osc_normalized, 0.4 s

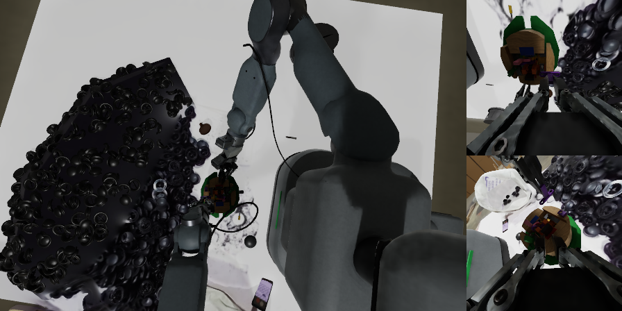R 296 -82 217, 15 77 -62, 81 -46 -38, 15. L 348 -1 257, 5 -26 -97, 98 22 -1, 10. Camera 246 -89 1187, 2 -12 -99, -99 -16 0

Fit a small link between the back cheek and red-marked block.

[0.020, -0.005, -0.005, 0.052, -0.001, -0.003, 0.71, -0.007, -0.041, -0.052, 0.000, -0.001, 0.000, 1.00]
